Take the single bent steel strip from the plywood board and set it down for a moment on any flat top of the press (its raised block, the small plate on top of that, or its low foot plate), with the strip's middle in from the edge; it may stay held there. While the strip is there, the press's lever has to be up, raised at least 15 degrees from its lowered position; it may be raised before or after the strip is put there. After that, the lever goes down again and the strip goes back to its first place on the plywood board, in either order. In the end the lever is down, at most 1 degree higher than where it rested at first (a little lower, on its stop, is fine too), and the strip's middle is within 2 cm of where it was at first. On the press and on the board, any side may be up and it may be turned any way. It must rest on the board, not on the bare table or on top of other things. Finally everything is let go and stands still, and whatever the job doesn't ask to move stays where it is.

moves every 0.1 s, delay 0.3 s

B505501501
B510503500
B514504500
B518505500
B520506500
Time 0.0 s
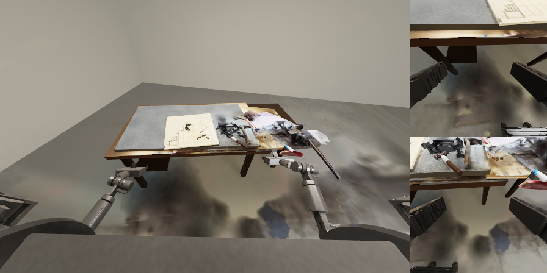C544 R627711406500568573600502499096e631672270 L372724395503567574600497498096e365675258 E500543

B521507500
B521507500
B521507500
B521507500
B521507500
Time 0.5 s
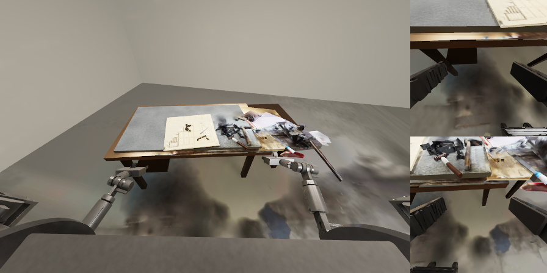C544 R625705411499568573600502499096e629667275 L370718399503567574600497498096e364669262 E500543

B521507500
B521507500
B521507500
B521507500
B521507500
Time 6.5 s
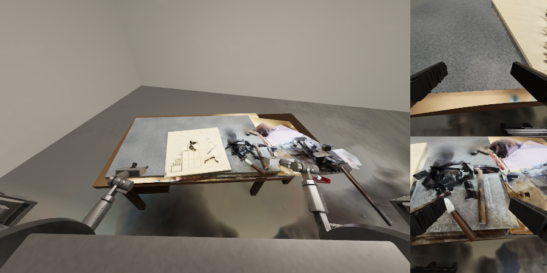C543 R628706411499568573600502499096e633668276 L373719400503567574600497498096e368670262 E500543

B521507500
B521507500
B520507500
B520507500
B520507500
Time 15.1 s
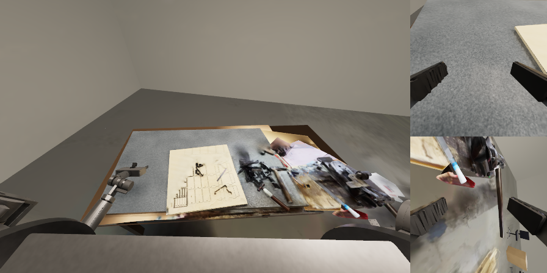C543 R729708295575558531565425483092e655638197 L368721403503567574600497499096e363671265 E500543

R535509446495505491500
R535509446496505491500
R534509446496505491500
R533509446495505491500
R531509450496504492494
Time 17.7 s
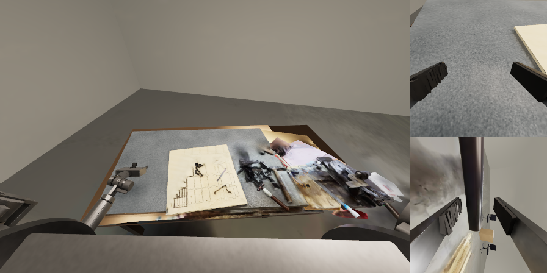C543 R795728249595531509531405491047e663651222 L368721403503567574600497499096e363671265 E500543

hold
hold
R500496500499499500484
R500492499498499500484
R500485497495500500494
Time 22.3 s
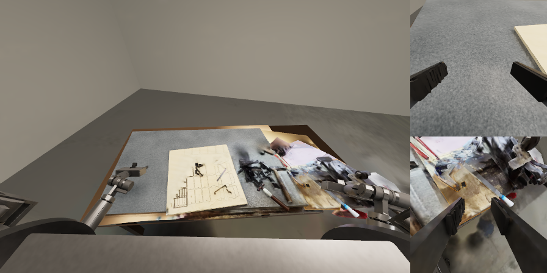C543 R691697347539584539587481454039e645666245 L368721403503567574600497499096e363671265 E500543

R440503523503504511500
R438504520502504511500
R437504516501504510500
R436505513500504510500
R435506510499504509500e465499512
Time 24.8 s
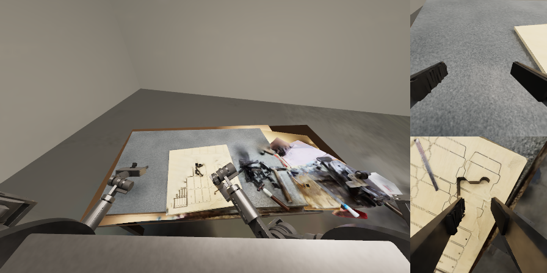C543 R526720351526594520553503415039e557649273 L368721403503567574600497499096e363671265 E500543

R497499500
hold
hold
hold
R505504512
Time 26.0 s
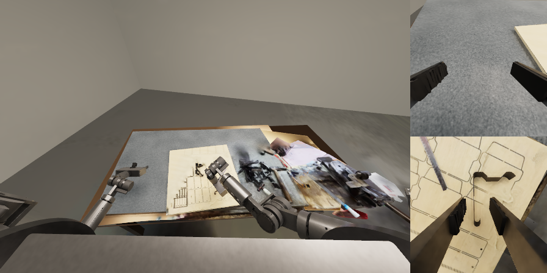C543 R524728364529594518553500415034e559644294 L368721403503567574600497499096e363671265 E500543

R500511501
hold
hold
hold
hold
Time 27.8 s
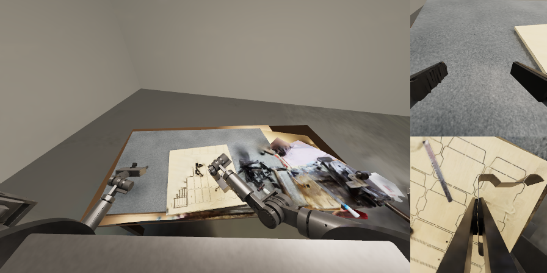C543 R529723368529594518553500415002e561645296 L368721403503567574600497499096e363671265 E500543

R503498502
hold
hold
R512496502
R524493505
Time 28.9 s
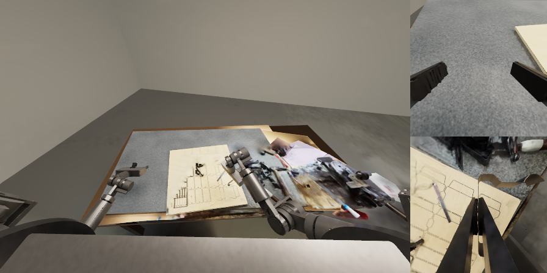C543 R552710371528594519555500417002e576655293 L368721403503567574600497499096e363671265 E500543

R565494505
R565495504500499500499
R565496504500498499499
R565497503
R565498502500499500500
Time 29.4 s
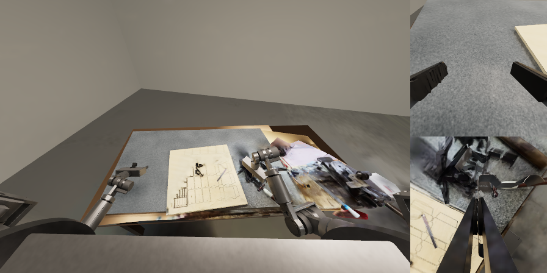C543 R586705374527594520558500419002e598664292 L368721403503567574600497499096e363671265 E500543

R565498501500498500500
R566498501
R566499501500499499500e537500493
R565499501500498500500e536499492
R564499500
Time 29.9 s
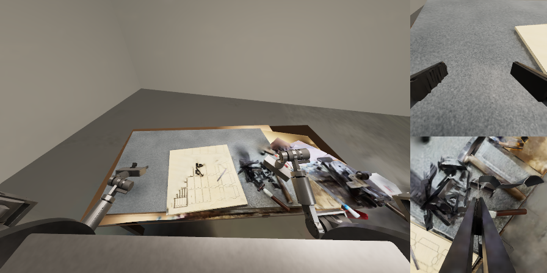C543 R620704375527594521561500421001e621667290 L368721403503567574600497499096e363671265 E500543

R566499500500499499500
R566499500499498499500
R565500500
R565500500500499500500
R565501499500498499500
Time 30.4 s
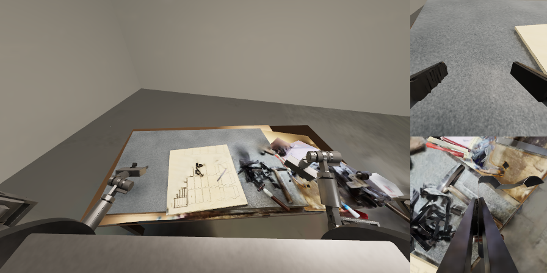C543 R655703375526594522564500423001e642665286 L368721403503567574600497499096e363671265 E500543

R565501499
R565502499
R565502498500499500500
R564503498500498499499
R564504498
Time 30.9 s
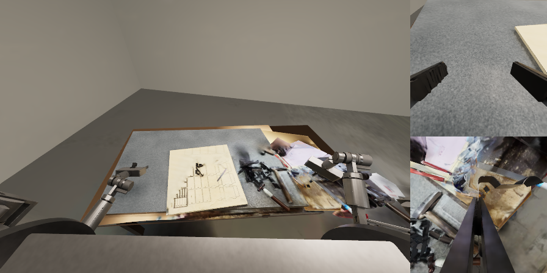C543 R690704375526594523566500425000e661659283 L368721403503567574600497499096e363671265 E500543

R564504498
R564505497500499499499
R564506497
R563507497500499499499e519480512
R559506498
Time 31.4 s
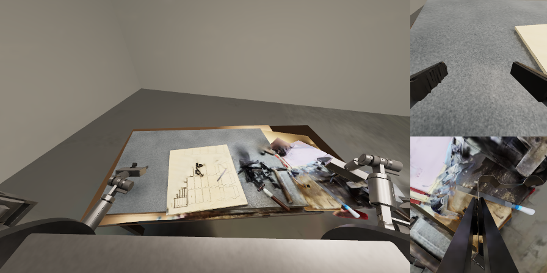C543 R724706374527593523568499426002e676650282 L368721403503567574600497499096e363671265 E500543

R555506498500500499499
R540504499
R526502499
R513500499
R503499500
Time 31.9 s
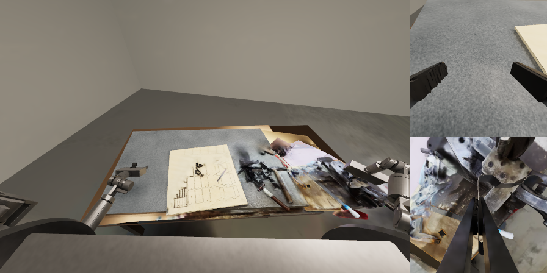C543 R755710372528593524569498427002e686640288 L368721403503567574600497499096e363671265 E500543

hold
hold
R512504501500499500499
R523508502500498500499
R523509502
R522510503500499500500
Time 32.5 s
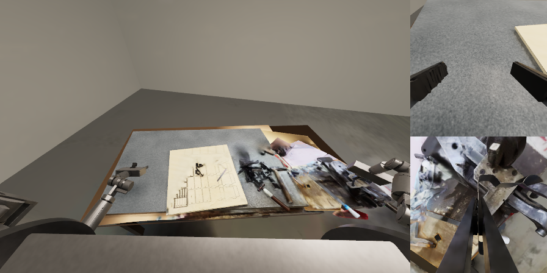C543 R761711372528593524569498428002e689635291 L368721403503567574600497499096e363671265 E500543

R513511502
R504511502
R501507501
hold
hold
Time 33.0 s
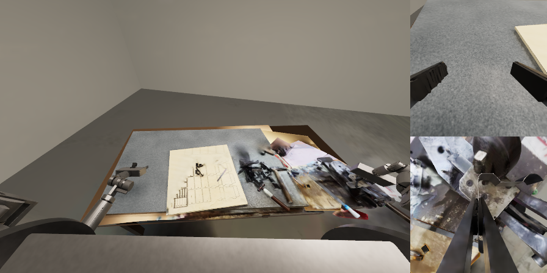C543 R771717373528593525570497429002e693626299 L368721403503567574600497499096e363671265 E500543

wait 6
R500503500
R500504500
hold
hold
hold
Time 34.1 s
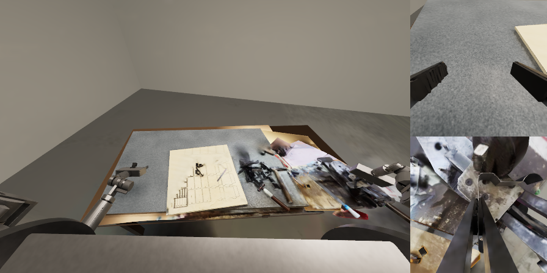C543 R771719373528593525570498429002e693624301 L368721403503567574600497499096e363671265 E500543

R500500499
hold
hold
hold
hold
hold
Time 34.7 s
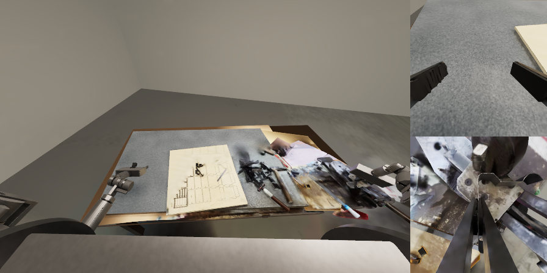C543 R771719373528593525570497429002e693625300 L368721403503567574600497499096e363671265 E500543

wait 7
R496487500
R492474500
R473472499
R456471500
R444484499499500500499
R437494501
R434498502500500501499
R434498502500501501499
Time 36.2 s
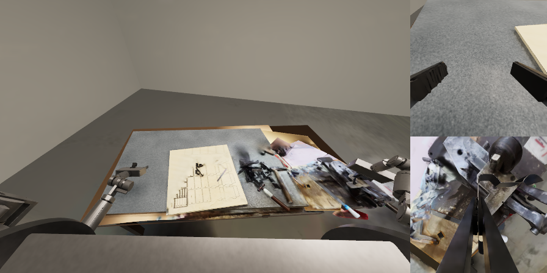C543 R757706374528593524570498429002e687637290 L368721403503567574600497499096e363671265 E500543

R434498502
R434498502500501501499
R434498502
R434498502500501501499
R434499501
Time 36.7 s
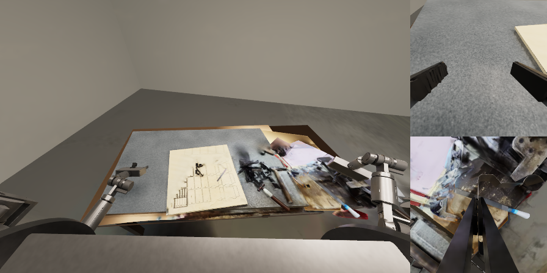C543 R721704375527593524569499427002e674651283 L368721403503567574600497499096e363671265 E500543

R434499501500501501499
R433500501500502501499
R433500501
R433500500501501500499
R433500500501502500499
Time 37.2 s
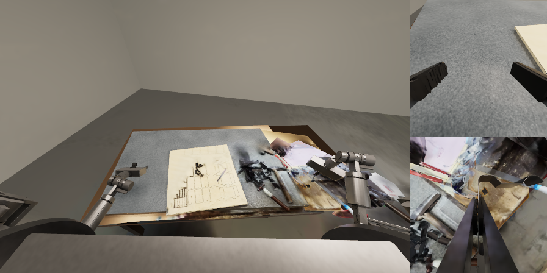C543 R686703376526594522567499425002e658660284 L368721403503567574600497499096e363671265 E500543

R433501500
R433501500500502500499
R433500500
R433500500500501501499
R433501499500502501499e450501504
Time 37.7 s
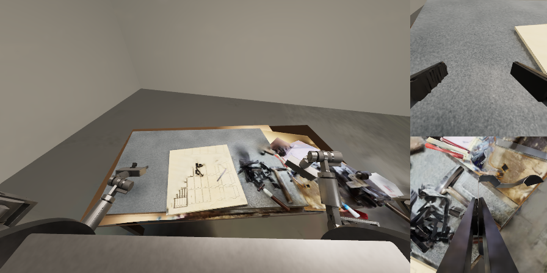C543 R650704376527594522564499423002e637666287 L368721403503567574600497499096e363671265 E500543

R432501499e449499503
R431501499500502501499
R433501499
R433501498501502500499
R433501498
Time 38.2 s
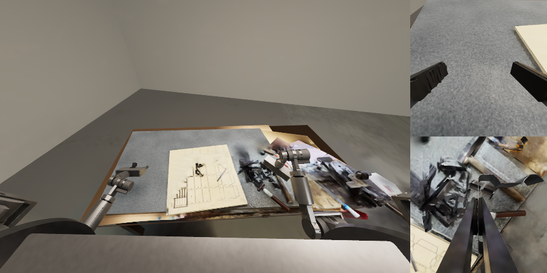C543 R614704376527594520561500421002e612667290 L368721403503567574600497499096e363671265 E500543

R432502497500501500499
R432502496500502500499
R433503495
R434504493500502501499
R434506491
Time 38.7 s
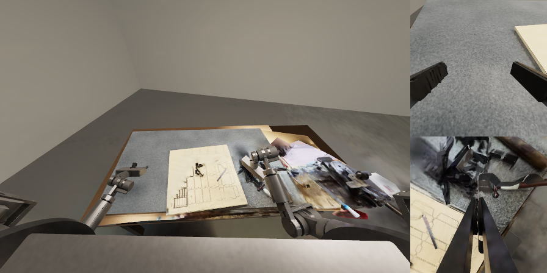C543 R578706375529594520558500418002e589661292 L368721403503567574600497499096e363671265 E500543

R434508489500502500499
R437515488
R439520487500501500499
R457535490
R473548494e493487517
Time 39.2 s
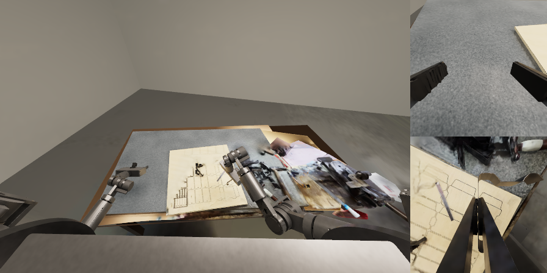C543 R543711371529594519554500416002e569652293 L368721403503567574600497499096e363671265 E500543

R488543496e500492517
R500533501
R501524501
R501516500
R500507500
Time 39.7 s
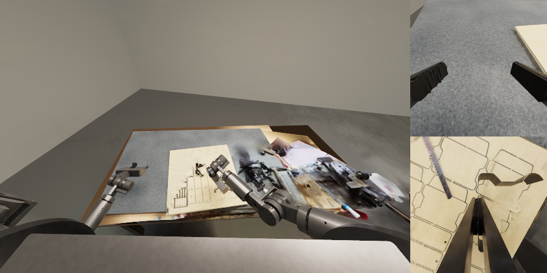C543 R526731367529594519554500416001e562644299 L368721403503567574600497499096e363671265 E500543

hold
hold
hold
R501500500500501500520
R501500500500501500521
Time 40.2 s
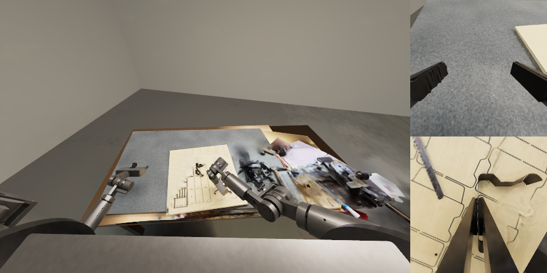C543 R526736368529594519554500416002e562642301 L368721403503567574600497499096e363671265 E500543

R500500501500501500508
hold
hold
hold
R500488499
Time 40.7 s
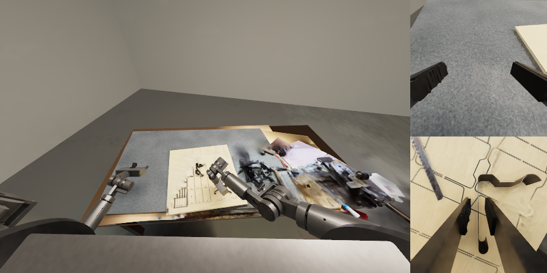C543 R527737368529594518553500415021e562642301 L368721403503567574600497499096e363671265 E500543

R500476500
R506467501
R513460501
R514471501
R513482502
R508492501e510506503
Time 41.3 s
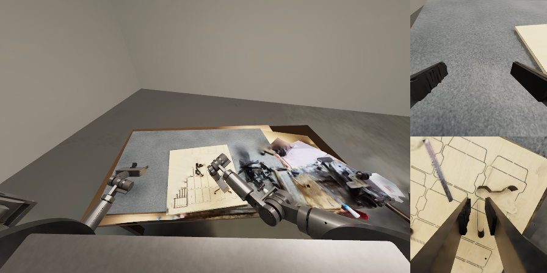C543 R528724368529594518553500415021e563645298 L368721403503567574600497499096e363671265 E500543

R502499500e507503505
R502500502
hold
hold
hold
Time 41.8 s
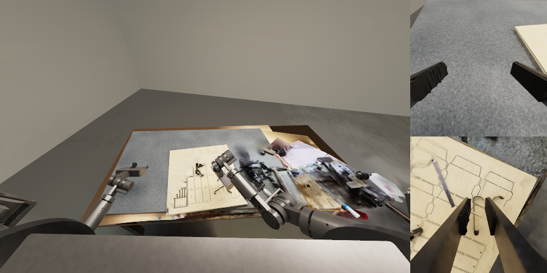C543 R533718368529594518553500415021e567649296 L368721403503567574600497499096e363671265 E500543

R513497502501498502500
R526494503502496503500
R544493503503494505500
R556490505504493506500
R564489504505493505500
R566489503505492505500
R567490502504493503500
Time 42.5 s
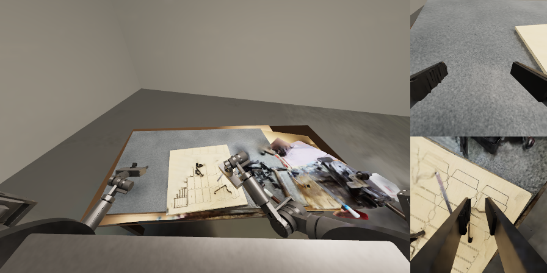C543 R546714370521595524559507419021e579658290 L368721403503567574600497499096e363671265 E500543

R567490502504493502500
R566490501504493501500
R568491499503494500500
R568491498503494498500
R568491497503494497500
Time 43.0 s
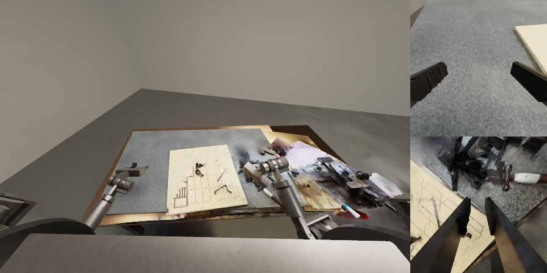C543 R581708370510593534569518430021e609669281 L368721403503567574600497499096e363671265 E500543

R567492496502495496500
R568493495502495495500e548494481
R567493494502495493500e547491479
R567494492502496492500
R567494491502496492500
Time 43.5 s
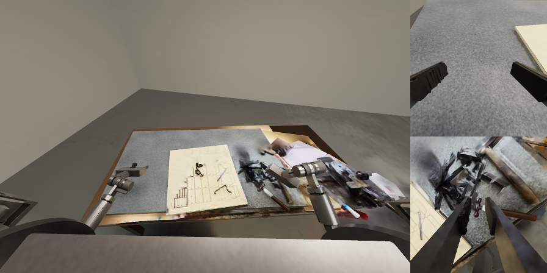C543 R616703369510591540577518439022e638669272 L368721403503567574600497499096e363671265 E500543

R567494489501497490500
R566495486500497489500
R565495483499496489500
R565495478498496489500
R564496475497496488500
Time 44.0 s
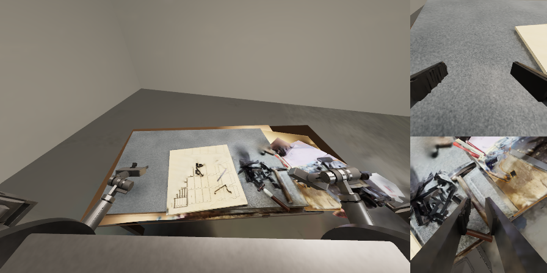C543 R651700363520588544584508446022e663661260 L368721403503567574600497499096e363671265 E500543

R562496471495496487500
R560496469493496487500
R557497466492496487505
R556497463492496487505
R555498459491496487505
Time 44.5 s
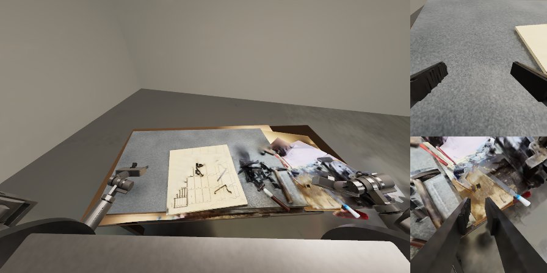C543 R685697350536584541587486453022e685645244 L368721403503567574600497499096e363671265 E500543

R553498457490497486500
R551498455489497486505
R549498453488497487500
R547498451487497486500
R545499450487497486500e502477477
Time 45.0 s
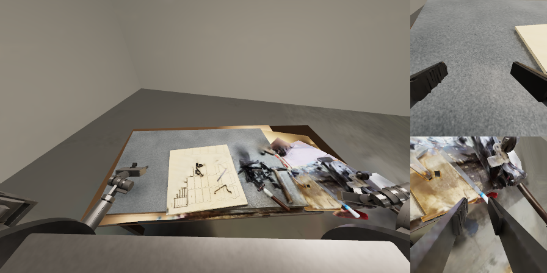C543 R714696329554579530583457463031e696626229 L368721403503567574600497499096e363671265 E500543

R544499449487497486507e500479478
R543499448487498486507
R542499448486498486506
R542499448486498486500
R542499448486498487505
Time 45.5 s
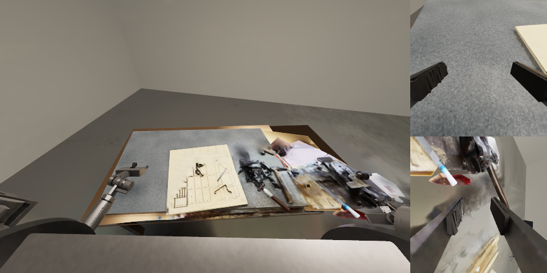C543 R739695302572568516569430481039e699611217 L368721403503567574600497499096e363671265 E500543

R542499448486498487500
R542499448486497486505
R541499449487497486500e492500487
R542500452488498487500e492505489
R542502455488499488500
